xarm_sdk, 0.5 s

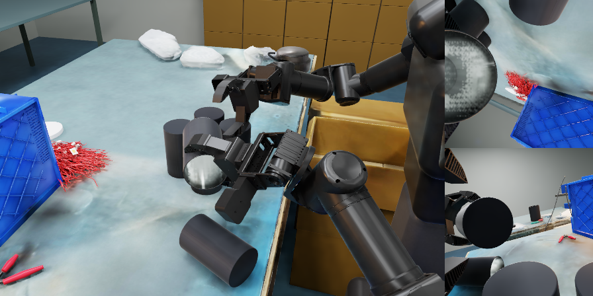R 519 93 235, 29 94 -20, -23 -13 -96, 94. L 527 225 205, 82 -39 -42, 53 23 82, 89. Camera 294 863 663, 23 -82 -53, -96 -27 -1
right.set_servo_cartesian([518.5, 93.2, 235.4, -101.6, 10.1, -19.1])
right.set_gripper_position(850)
left.set_servo_cartesian([527.5, 225.5, 205.3, 117.2, 23.4, 75.8])
left.set_gripper_position(806)

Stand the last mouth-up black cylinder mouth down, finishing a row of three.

right.set_servo_cartesian([521.6, 108.5, 230.0, -101.6, 10.3, -19.0])
left.set_servo_cartesian([527.9, 225.2, 206.3, 117.1, 23.5, 75.7])
left.set_gripper_position(676)
